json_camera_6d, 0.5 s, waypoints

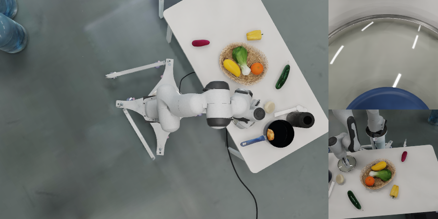R 509 28 1975, -2 2 100, -56 83 -2, 58. Camera 2008, 2 0 -100
{"arm": {"position": [0.509, 0.028, 1.975], "rotation": [0.828, 0.560, 0.005, -0.560, 0.828, -0.023], "gripper": 0.058}}

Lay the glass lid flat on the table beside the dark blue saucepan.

{"arm": {"position": [0.504, 0.022, 1.976], "rotation": [0.833, 0.553, 0.018, -0.553, 0.833, -0.012], "gripper": 0.053}}
